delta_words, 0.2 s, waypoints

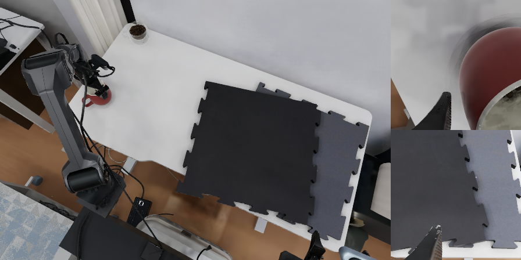R 320 608 -42, 30 66 69, 93 -2 -38, 100. L -407 894 526, 1 100 -3, 78 -3 -62, 98. Camera 964, 0 93 36, 100 0 0

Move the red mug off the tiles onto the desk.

R right 0 L left 2 up 2 away 6 tipaway 1 open 2
